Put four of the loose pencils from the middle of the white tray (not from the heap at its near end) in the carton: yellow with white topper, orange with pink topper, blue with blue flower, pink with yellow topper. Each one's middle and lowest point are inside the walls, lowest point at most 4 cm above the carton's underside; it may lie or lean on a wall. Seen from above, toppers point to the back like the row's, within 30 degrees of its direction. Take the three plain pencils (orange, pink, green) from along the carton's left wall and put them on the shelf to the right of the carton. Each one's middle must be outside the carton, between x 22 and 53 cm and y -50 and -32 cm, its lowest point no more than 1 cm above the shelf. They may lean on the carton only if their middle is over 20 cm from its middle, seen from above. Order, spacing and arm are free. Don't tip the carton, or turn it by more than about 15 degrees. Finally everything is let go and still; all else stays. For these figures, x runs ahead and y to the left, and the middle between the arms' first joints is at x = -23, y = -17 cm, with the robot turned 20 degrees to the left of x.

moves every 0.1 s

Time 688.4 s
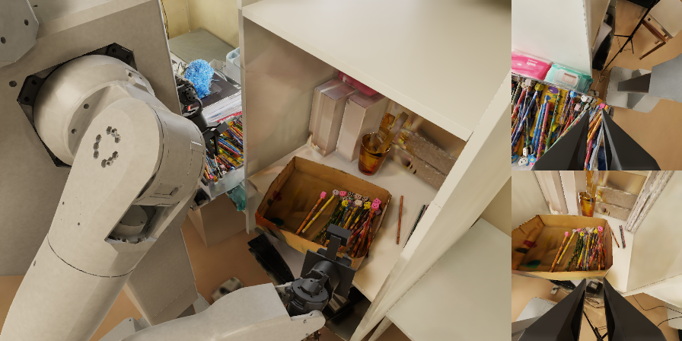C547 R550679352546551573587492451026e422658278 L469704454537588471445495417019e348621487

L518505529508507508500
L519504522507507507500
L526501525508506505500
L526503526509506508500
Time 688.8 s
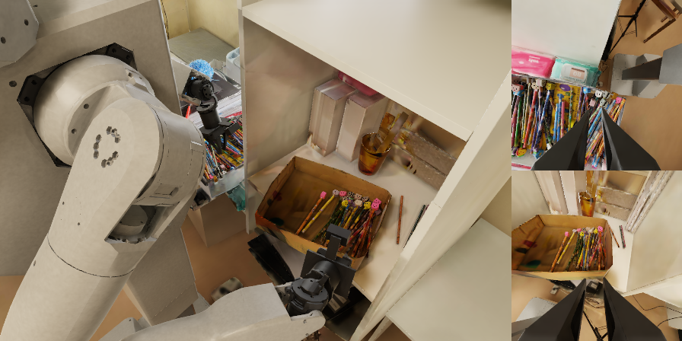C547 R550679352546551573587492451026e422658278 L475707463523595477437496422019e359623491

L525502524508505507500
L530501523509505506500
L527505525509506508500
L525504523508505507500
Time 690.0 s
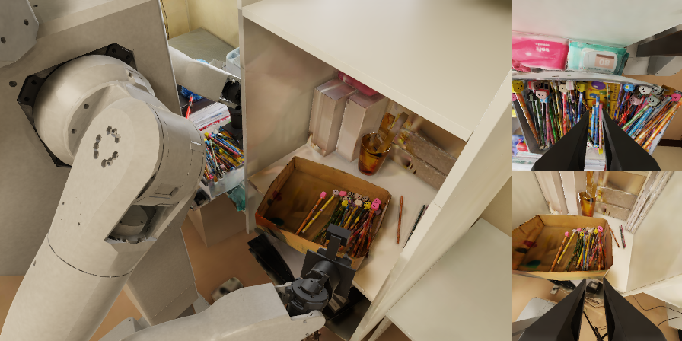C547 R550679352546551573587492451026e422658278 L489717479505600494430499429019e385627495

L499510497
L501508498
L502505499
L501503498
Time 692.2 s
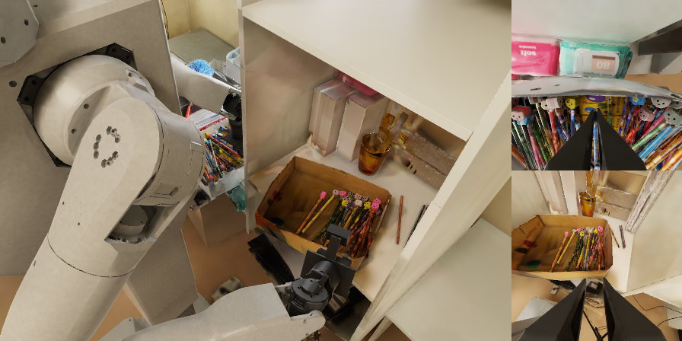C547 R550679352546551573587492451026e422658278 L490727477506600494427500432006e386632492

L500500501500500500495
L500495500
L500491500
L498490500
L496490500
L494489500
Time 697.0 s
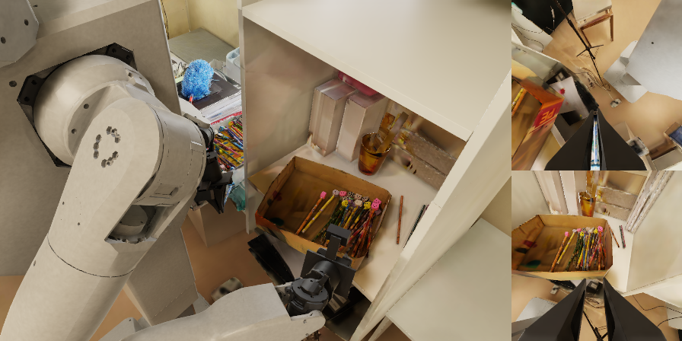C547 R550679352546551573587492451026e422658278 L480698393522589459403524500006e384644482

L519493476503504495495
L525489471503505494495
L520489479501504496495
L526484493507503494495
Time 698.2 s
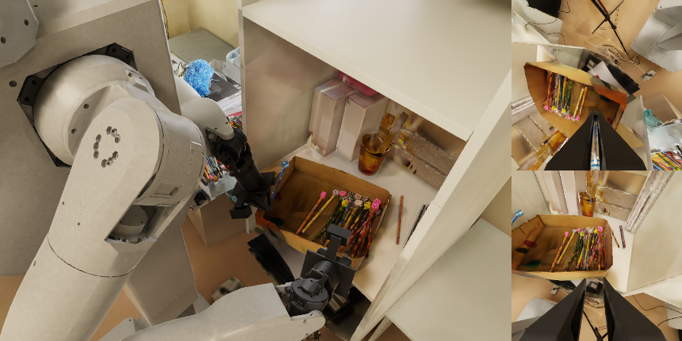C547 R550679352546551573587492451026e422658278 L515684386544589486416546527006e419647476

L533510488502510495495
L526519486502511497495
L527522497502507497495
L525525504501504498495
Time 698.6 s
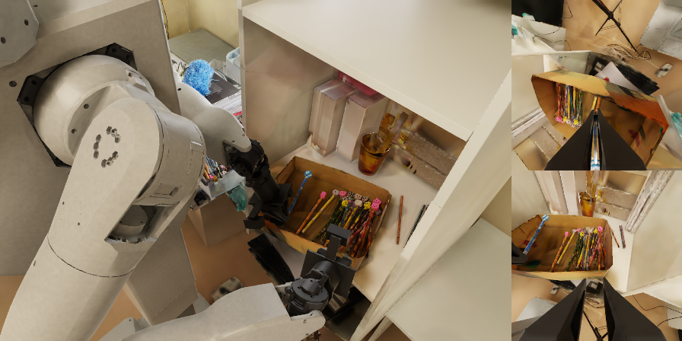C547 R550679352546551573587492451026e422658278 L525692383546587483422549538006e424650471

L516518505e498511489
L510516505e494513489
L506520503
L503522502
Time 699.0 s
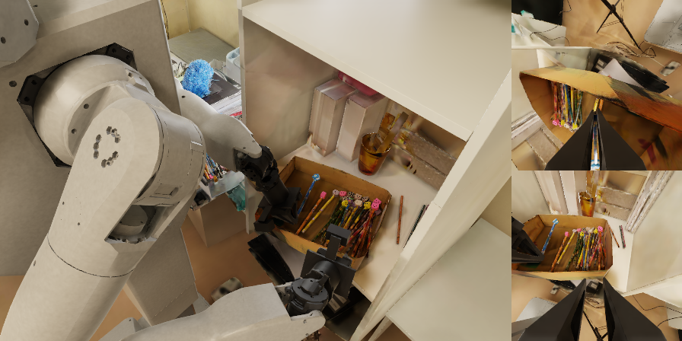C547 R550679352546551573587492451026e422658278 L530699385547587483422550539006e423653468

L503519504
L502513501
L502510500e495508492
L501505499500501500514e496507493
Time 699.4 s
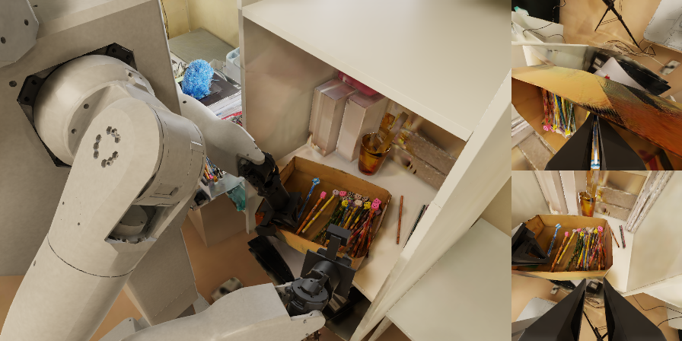C547 R550679352546551573587492451026e422658278 L531704386547587483422549539006e422655466

L499503497500501500513
L499500498500500500511
hold
hold
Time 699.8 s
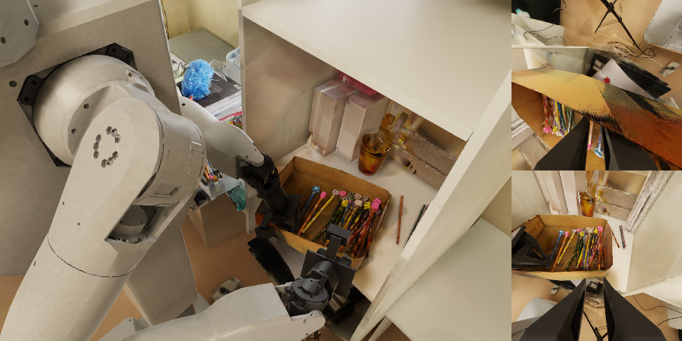C547 R550679352546551573587492451026e422658278 L530705385546587483422549539017e421656465

hold
hold
L499493499
L497485498
L494476497
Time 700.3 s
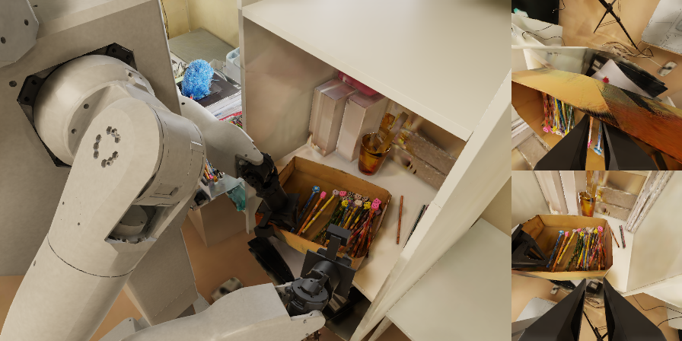C547 R550679352546551573587492451026e422658278 L529702385545587483422548539017e422656466

L493469495
L487463491
L482461489
L488474491e499499501
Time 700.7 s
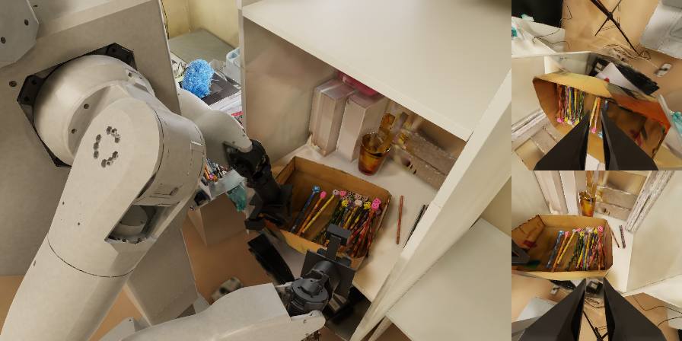C547 R550679352546551573587492451026e422658278 L523688380546587482422549539017e423654468

L497490497e499502498
L501500502
L498504501
L499502500
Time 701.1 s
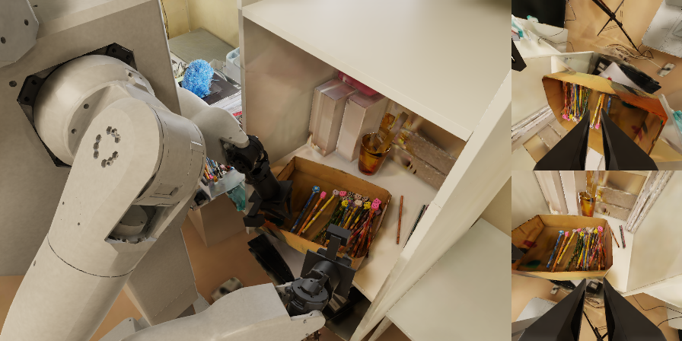C547 R550679352546551573587492451026e422658278 L524686380547586483423550539017e422654468

hold
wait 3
L489501511499496501500
L478502521497491502500
L478505522497491502500
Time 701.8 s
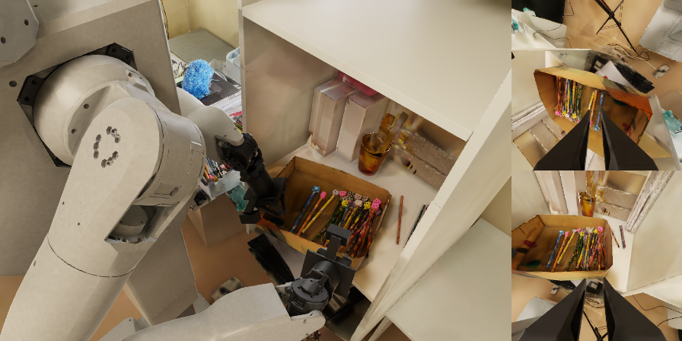C547 R550679352546551573587492451026e422658278 L519687386546587484419549533017e417654469

L478504522497491501500
L477502523496490501500
L474501526496489501500
L481504519498493502500
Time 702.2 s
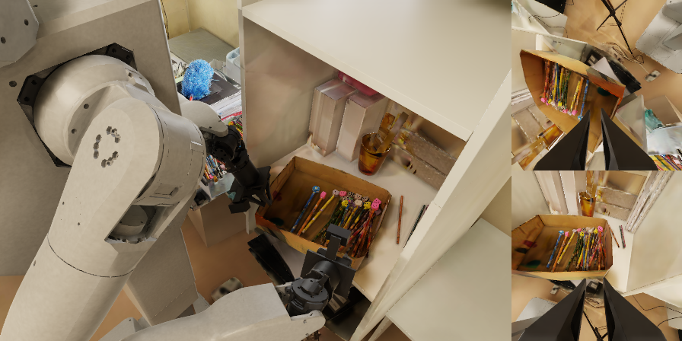C547 R550679352546551573587492451026e422658278 L510688394547587487415549520017e403654473

L482504518498492501500
L480501520496490501500
L474502527496488501500
L480505519498493502500
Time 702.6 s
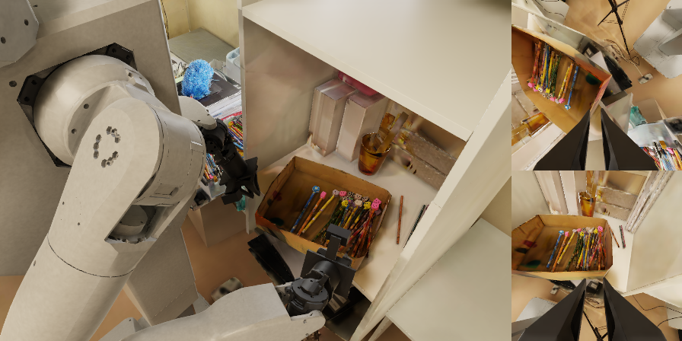C547 R550679352546551573587492451026e422658278 L502690403547588490412548507017e392653475

L482505518498493502500e471501497
L481502520497490502500e466502495
L475504526497488502500
L479508517498493503500
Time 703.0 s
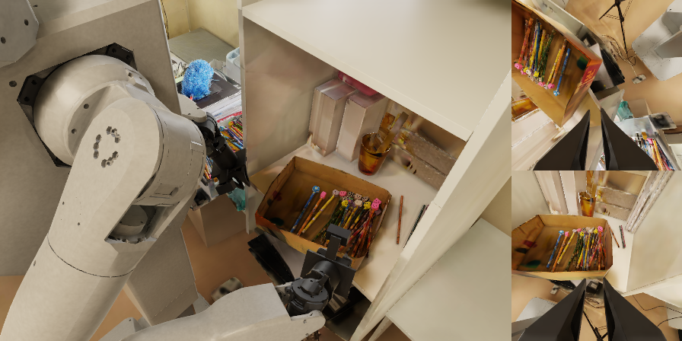C547 R550679352546551573587492451026e422658278 L495691411546589493411545495017e380653474

L482506518498493503500
L483503523498490502500
L479504531498488502500e463496494
L482506520499492503500e471500492
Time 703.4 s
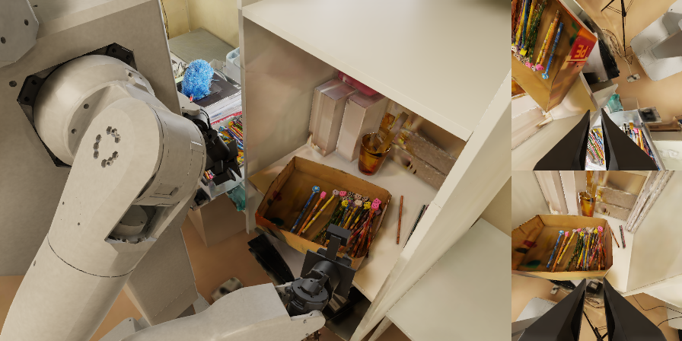C547 R550679352546551573587492451026e422658278 L489692421544590497411543483017e370650474

L480509516497492504500
L479508519496491504500
L479506531497489503500
L484505523499493503500e478496495
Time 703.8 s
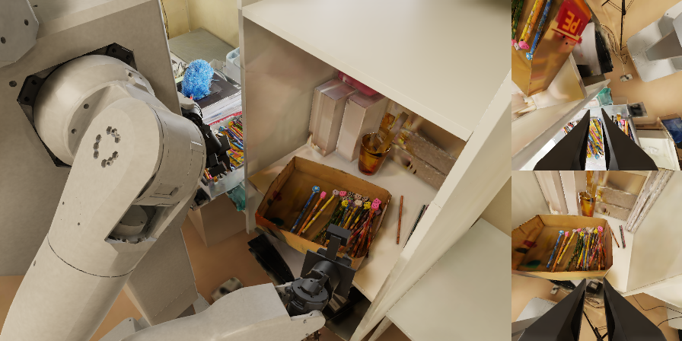C547 R550679352546551573587492451026e422658278 L482694430540591498412538471017e360648473

L485506520498493504500e481499492
L485508520496492504500
L481510527495490505500
L487507523499493503500
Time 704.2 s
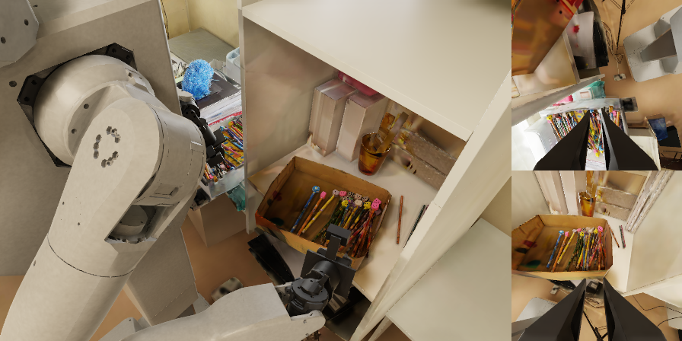C547 R550679352546551573587492451026e422658278 L476697438536593497414532460017e353646471

L490507525499493504500
L491508527496492505500e490499495
L489508534495491505500e488499494
L492508522497494503500
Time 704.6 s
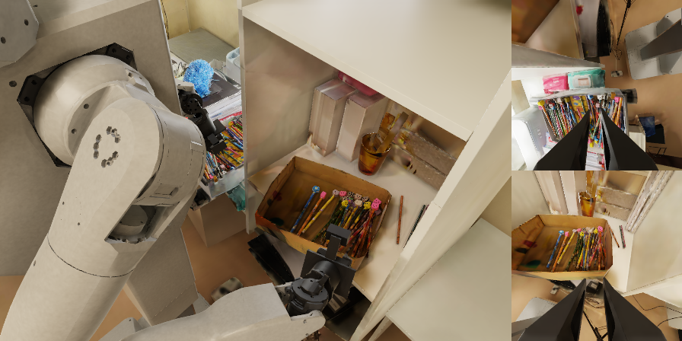C547 R550679352546551573587492451026e422658278 L473699451531595498418526450017e350645470

L493511517497494506500
L498510526497492507500
L504507535497491506500
L511507542500490507500
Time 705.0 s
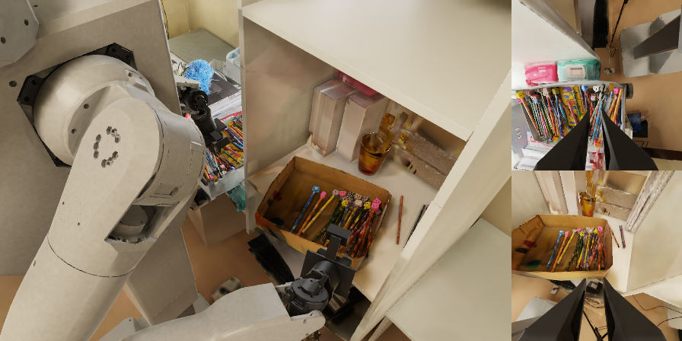C547 R550679352546551573587492451026e422658278 L471704460521598496421514441017e352645471

L514508538500490508500e526512502
L520506535500491507500e531515500
L522508530500492507500
L521510529501492509500
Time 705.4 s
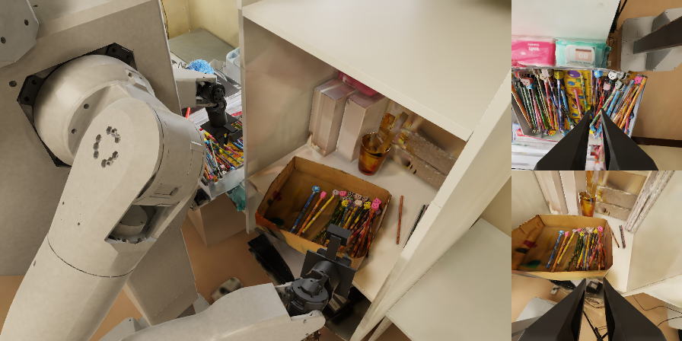C547 R550679352546551573587492451026e422658278 L475709473508600497427504432017e362649473

L523507531502493507500
L519500522501496503500
L512506512501497501500
L507513509501498502500e511510493
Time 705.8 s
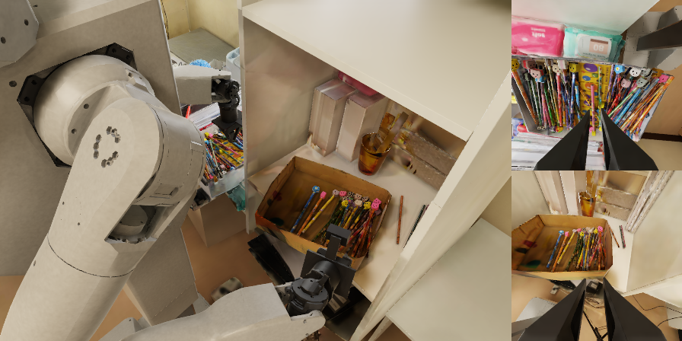C547 R550679352546551573587492451026e422658278 L481711482503600500431502428017e371650475

L504517505e510511491
L505516500499499502500
L503507500
L503505501
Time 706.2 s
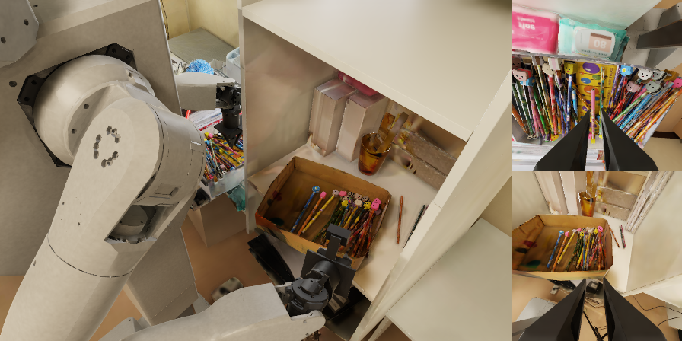C547 R550679352546551573587492451026e422658278 L481718482499600499432498426017e374653472

L503505501
L502506500
L503506500
L502507499
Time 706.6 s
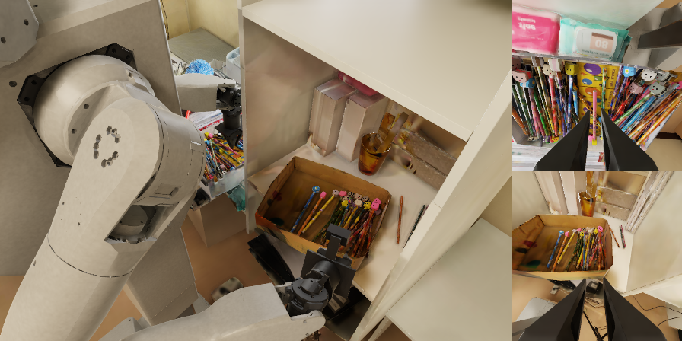C547 R550679352546551573587492451026e422658278 L482719483500600499432499427017e374654471

L502508499e501508491
L502505499e501508491
L501503498
L501500497
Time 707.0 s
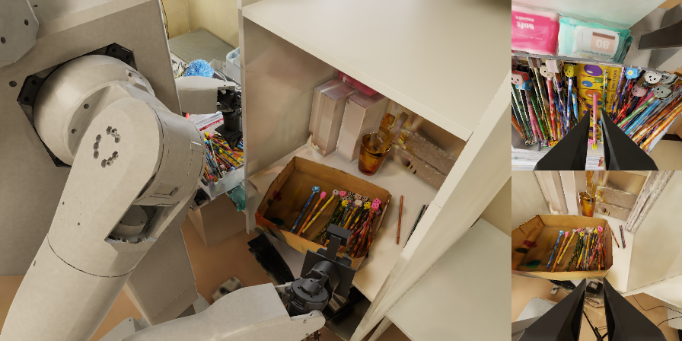C547 R550679352546551573587492451026e422658278 L482721483500600499432500426017e374656469

L502499499
hold
hold
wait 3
L501502500500501499500
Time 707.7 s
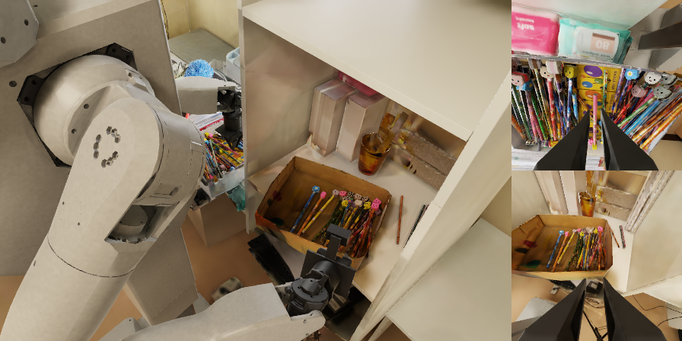C547 R550679352546551573587492451026e422658278 L482721482500600499432500427017e375656469

L502505500500503499500
L501508499
L500509500
L500510500
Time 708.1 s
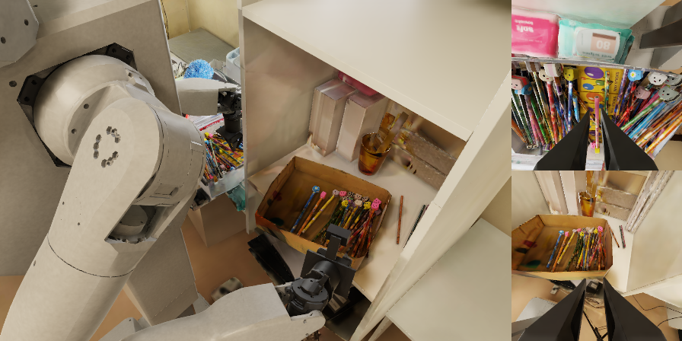C547 R550679352546551573587492451026e422658278 L483723483501600500430500428017e375657468

L500510499
L500510499
L500510499e501508491
L500507499500500500483e500506492
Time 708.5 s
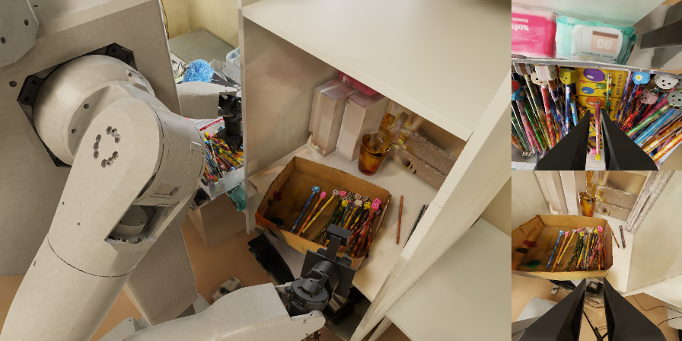C547 R550679352546551573587492451026e422658278 L483726483501600500430501428012e375658467

L499504497499500500483
L499502498499500500494
L499501499500500500494
L500500499500500500494
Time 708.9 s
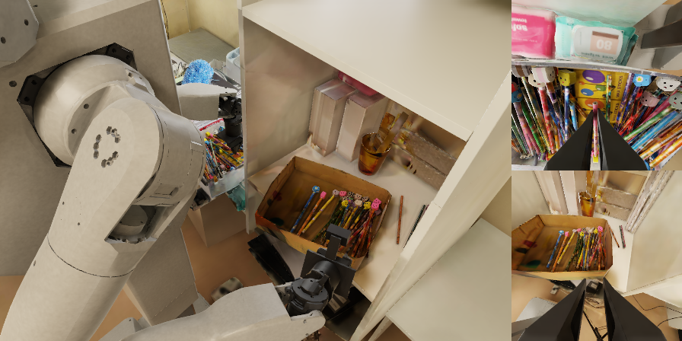C547 R550679352546551573587492451026e422658278 L483727483501600500430501428007e375659466

L500493500
L500486500
L498476500
L499468501
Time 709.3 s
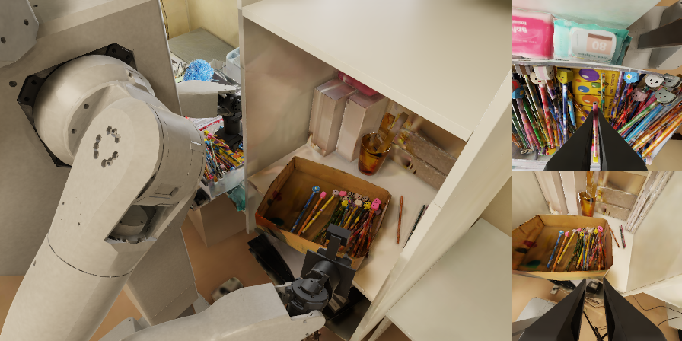C547 R550679352546551573587492451026e422658278 L482722481500600498430499429007e374658467

L498464500
L496463500
L497477500
L499491503
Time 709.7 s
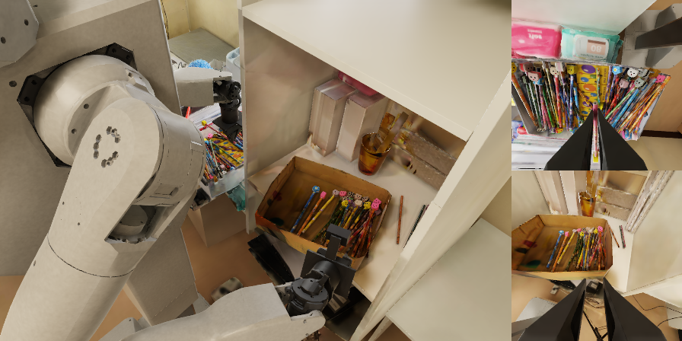C547 R550679352546551573587492451026e422658278 L481710480501600499430500429007e372654471

L499499502
hold
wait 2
L495495487498503496494
L490489474496506493494
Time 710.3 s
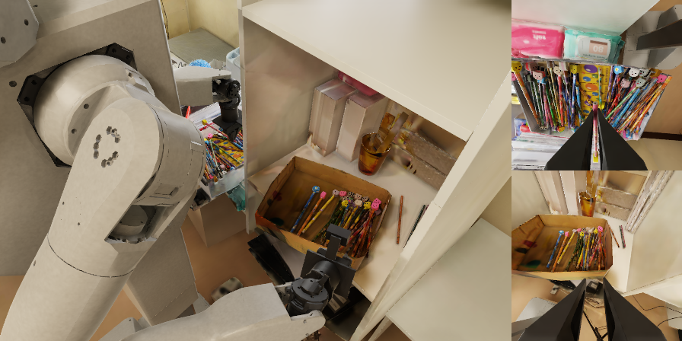C547 R550679352546551573587492451026e422658278 L481709479505600498429502430007e370654471

L485490468495507493494
L485492469496507494494
L487490467495507493494
L487488466494508492494
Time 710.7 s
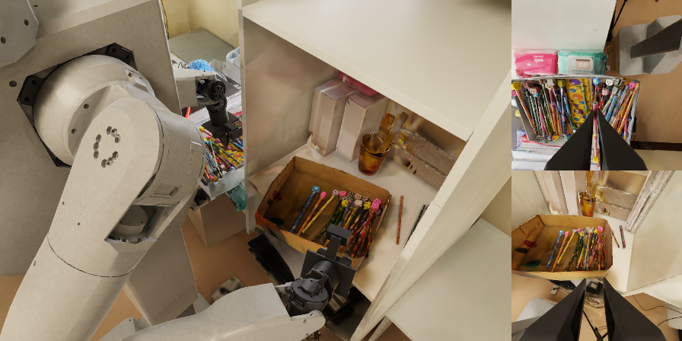C547 R550679352546551573587492451026e422658278 L477704466515598491423506437007e360653467

L490492476496506494494
L490494475497506495494
L492490470496507494494
L491488466495508493494
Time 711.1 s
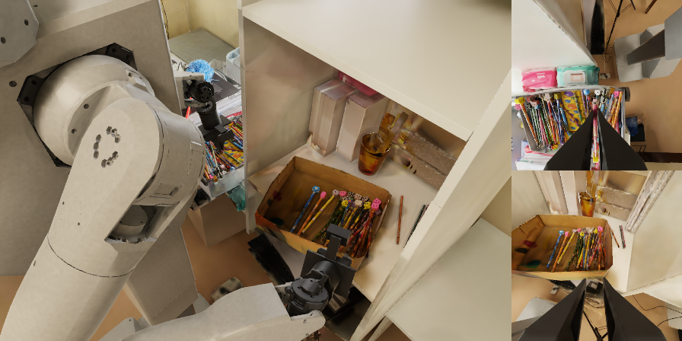C547 R550679352546551573587492451026e422658278 L474700455522596484418510444007e353652464

L492492474496506496494
L494494474496507496494
L496490469496509494494
L496488465495510493494
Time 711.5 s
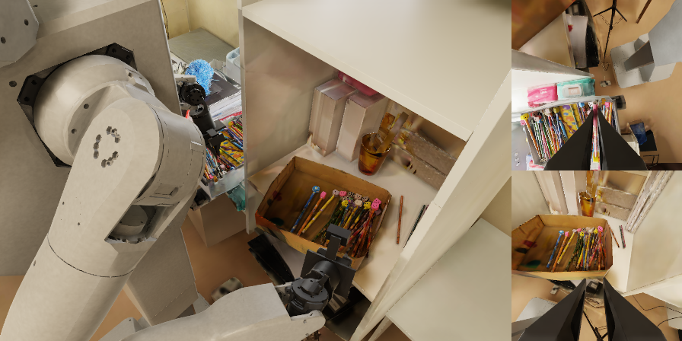C547 R550679352546551573587492451026e422658278 L472696444527593476413513452007e349652462

L495492472496507496494
L498494474497506497494
L500492469497508496494
L501489463496511494494
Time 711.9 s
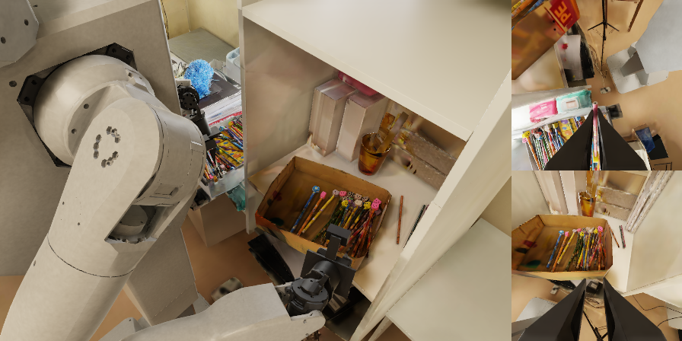C547 R550679352546551573587492451026e422658278 L471693433529591469409516461007e347653460

L501491473497508495494
L503493474497507496494
L505493469497509496494
L507491462497511495494
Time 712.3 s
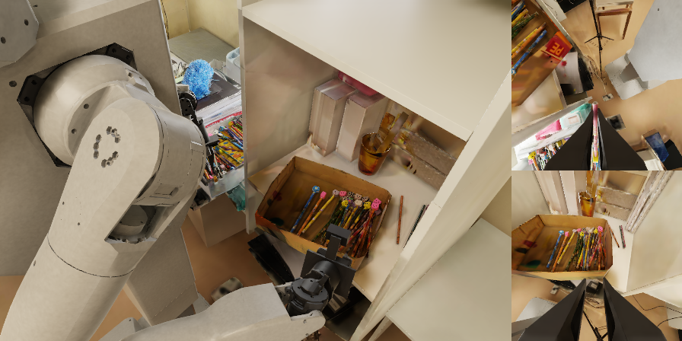C547 R550679352546551573587492451026e422658278 L472691421529588462406519472007e349655458

L506493474498508497494e510511491
L509490476499508496494e513512492
L511490472499509496494
L512489464498511496494
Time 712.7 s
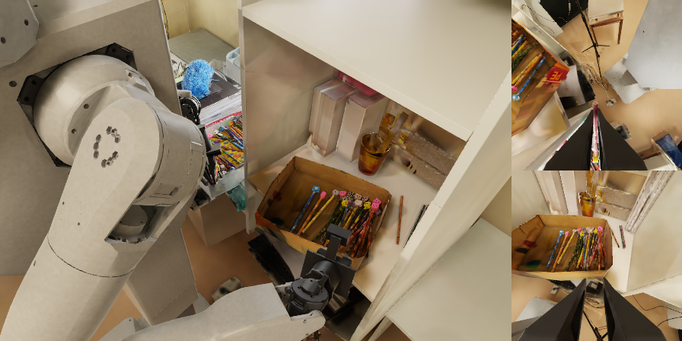C547 R550679352546551573587492451026e422658278 L474688409528586456404522483007e354659455

L510491475498508496494
L515490479501508495494
L517490476502509496494
L521487469502511495494
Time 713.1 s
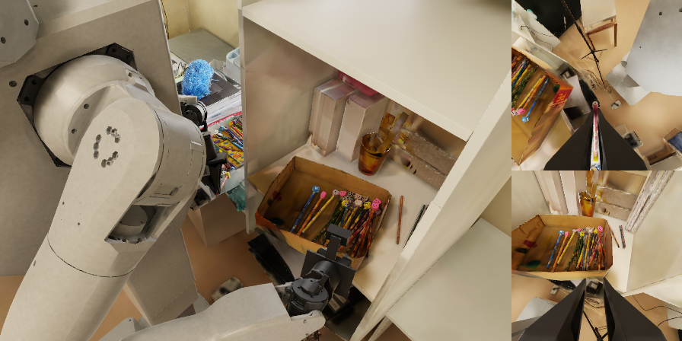C547 R550679352546551573587492451026e422658278 L479685399526585454404527495007e363664454

L518488478500508495494
L522489486504506495494
L528490489508506495494
L535487487509507493494
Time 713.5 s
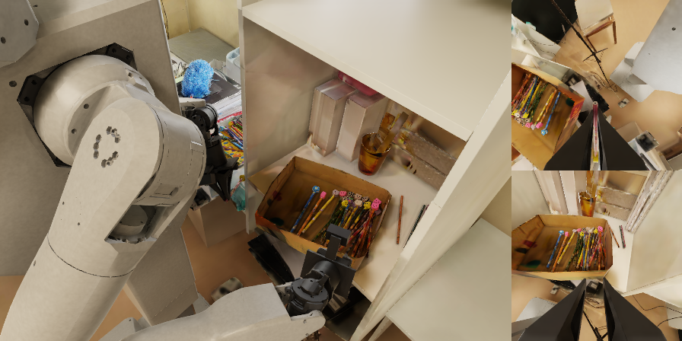C547 R550679352546551573587492451026e422658278 L487682391526586457406532508007e376668453

L541485491510506492494e554500511
L540489497512505493494e554495515
L540492503513504494494e551492516
L543496503514504495494
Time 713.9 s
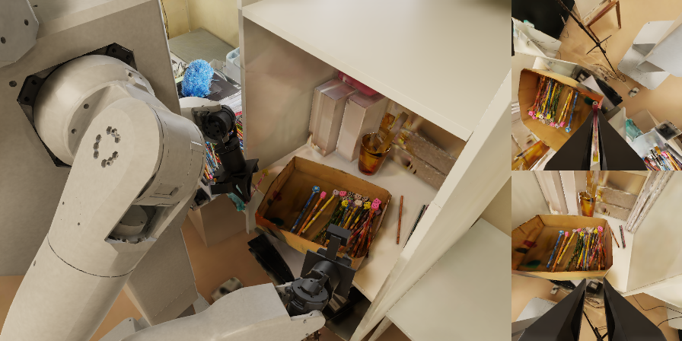C547 R550679352546551573587492451026e422658278 L500679390530590469409537520007e394667456

L542501498513505496494
L537505495512505497494
L533512495511505499494e543489506
L530518496510506500494e541486508
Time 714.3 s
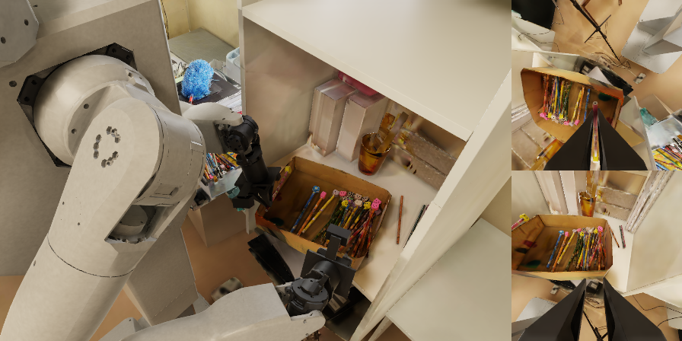C547 R550679352546551573587492451026e422658278 L513684387530594481412535532007e411665456

L533520499511506500494
L530523503509504499494
L523528501506503499494
L511521499e509497501
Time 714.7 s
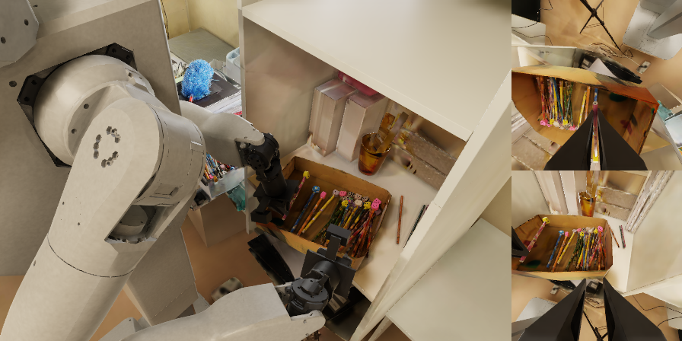C547 R550679352546551573587492451026e422658278 L523694388530595490414531540007e421662457

L504520500e503497502
L505520504
L505518505
L501518502
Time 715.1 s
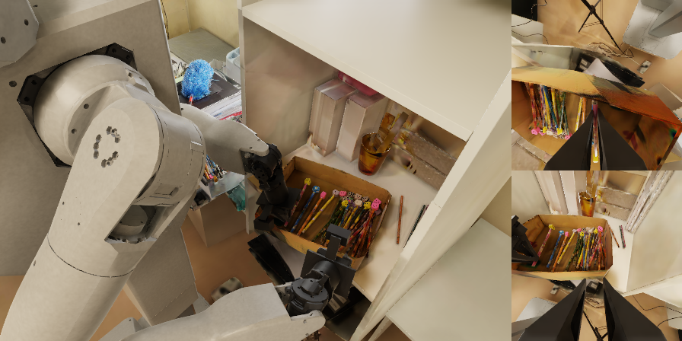C547 R550679352546551573587492451026e422658278 L525701388530595490414532540007e421662457

L500515501
L499513499
L500506500500500500514
L500502500500500500513
